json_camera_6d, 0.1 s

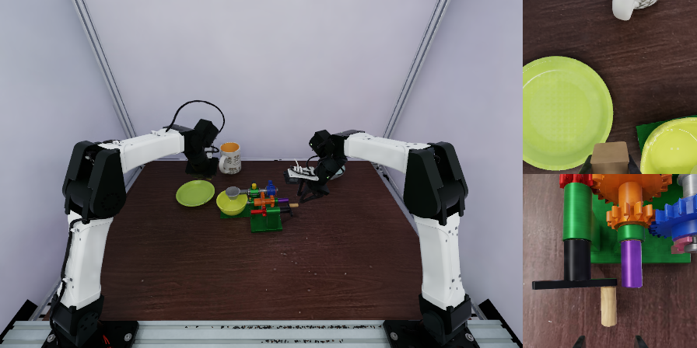R 136 77 770, -50 70 51, -9 -63 77, 32. L -196 8 836, 2 43 90, 100 6 -5, 21. Camera 665, 1 -77 -63
{"right": {"position": [0.136, 0.077, 0.770], "rotation": [-0.861, -0.344, -0.375, -0.086, -0.629, 0.773], "gripper": 0.032}, "left": {"position": [-0.196, 0.008, 0.836], "rotation": [0.081, -0.899, 0.430, 0.997, 0.063, -0.055], "gripper": 0.021}}

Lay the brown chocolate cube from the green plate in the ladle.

{"right": {"position": [0.136, 0.077, 0.770], "rotation": [-0.862, -0.343, -0.374, -0.085, -0.628, 0.774], "gripper": 0.032}, "left": {"position": [-0.130, 0.000, 0.789], "rotation": [0.435, -0.858, 0.274, 0.868, 0.318, -0.382], "gripper": 0.009}}
